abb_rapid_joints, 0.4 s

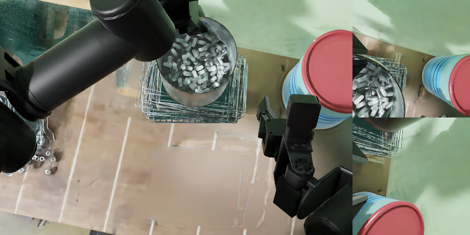R joints -4 -29 24 -124 -54 51 -43, 452 -123 201, 77 14 -62, 19 -98 1, 47. L joints -58 21 -55 -84 -14 62 -76, 552 68 259, 11 -37 -92, -96 -27 -1, 9. Camera 205 25 1058, 20 5 -98, 24 -97 0
T_ROB_R: MoveAbsJ [-4.2,-29.0,23.9,-124.4,-54.3,51.4,-42.9], vmax, fine, tool0;
T_ROB_R: g_MoveTo 46.6;
T_ROB_L: MoveAbsJ [-58.1,20.8,-54.6,-83.5,-14.4,62.3,-75.6], vmax, fine, tool0;
T_ROB_L: g_MoveTo 9.2;

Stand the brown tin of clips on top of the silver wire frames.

T_ROB_R: g_MoveTo 48.0;
T_ROB_L: MoveAbsJ [-57.6,20.7,-55.1,-83.4,-14.6,62.3,-75.3], vmax, fine, tool0;
T_ROB_L: g_MoveTo 44.4;
